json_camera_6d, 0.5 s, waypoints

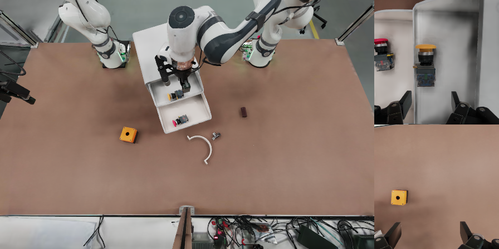R -575 -81 546, 3 40 92, -100 -7 6, 85. L -22 -190 749, -4 28 96, -33 -91 25, 60. Camera 938, -2 -33 -94
{"right": {"position": [-0.575, -0.081, 0.546], "rotation": [-0.093, 0.914, -0.396, -0.995, -0.074, 0.063], "gripper": 0.085}, "left": {"position": [-0.022, -0.190, 0.749], "rotation": [-0.941, 0.311, -0.131, -0.335, -0.909, 0.248], "gripper": 0.060}}

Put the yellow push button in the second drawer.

{"right": {"position": [-0.575, -0.081, 0.546], "rotation": [-0.093, 0.914, -0.396, -0.995, -0.074, 0.063], "gripper": 0.085}, "left": {"position": [-0.039, -0.168, 0.761], "rotation": [-0.943, 0.310, -0.123, -0.333, -0.899, 0.286], "gripper": 0.060}}
